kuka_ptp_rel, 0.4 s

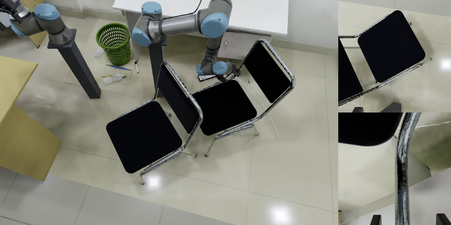R joints -198 -155 -115 28 129 135, -142 -854 -183, 49 -52 -71, 77 63 7, 55. L joints 114 -79 -79 -95 106 27, -438 179 516, -17 -35 -92, -1 94 -35, 87. Camera -1128 -422 1146, 44 2 -90, -1 -100 -3

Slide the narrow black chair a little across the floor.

R: PTP_REL {A1 1.36, A2 -1.91, A3 1.95, A4 0.84, A5 -0.62, A6 1.45}
R: GRIP(55.5)
